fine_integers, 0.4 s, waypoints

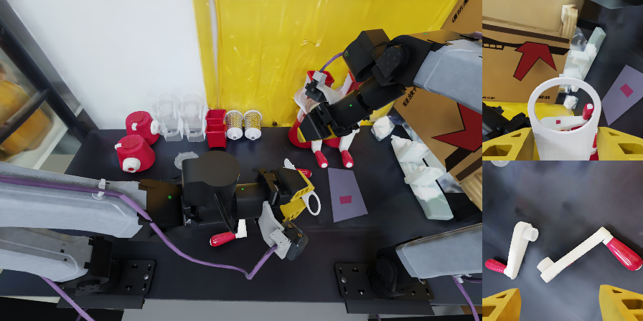R 267 -146 195, 11 54 -83, 50 -75 -43, 49. L 103 -103 212, 21 -96 -18, -28 12 -95, 36. Camera -82 9 553, 61 1 -79, 1 -100 0
26746,-14610,19499,-25146,-6335,-3318,4854,10344,-10262,21153,5529,-23361,19951,3605

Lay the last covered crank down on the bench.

27399,-15931,15886,-26275,-11353,-3095,4764,8808,-11331,20228,5069,-25974,19552,2871
